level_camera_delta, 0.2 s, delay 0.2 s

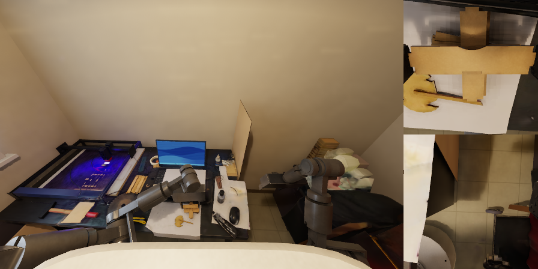R 367 647 410, 0 94 35, 100 0 -1, 94. L -67 773 376, 0 100 1, 100 0 4, 89. Base. Camera 828, 0 58 81, 100 0 0

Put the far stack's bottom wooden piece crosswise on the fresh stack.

L504514490500500500496 B500500500
